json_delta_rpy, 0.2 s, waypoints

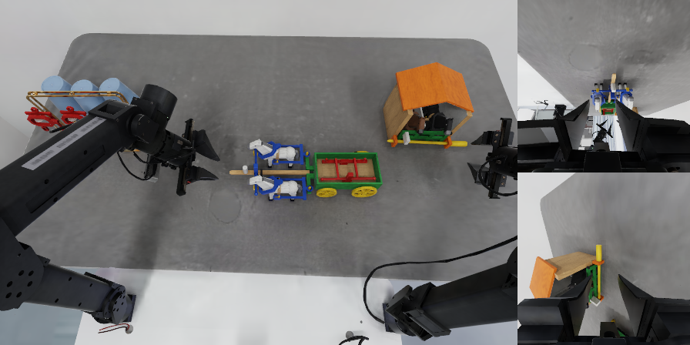R 359 -508 91, 60 0 -80, -80 1 -60, 45. L 290 103 130, 2 -61 -80, 100 2 0, 44. Camera 3 -16 717, 43 3 -90, 3 -100 -2

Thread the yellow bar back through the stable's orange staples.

{"done": true}
